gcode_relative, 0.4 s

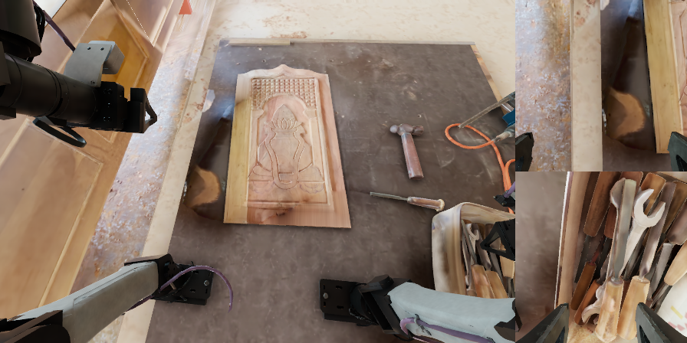R 131 -470 141, -6 -1 -100, 3 -100 1, 45. L 282 274 308, 48 0 -88, -1 -100 -1, 90. Camera 60 0 601, 40 7 -91, 9 -100 -4

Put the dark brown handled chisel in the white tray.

T1 G91 G1 X37.7 Y13.5 Z7.5 A0.0 B0.2 C16.9 S45.9
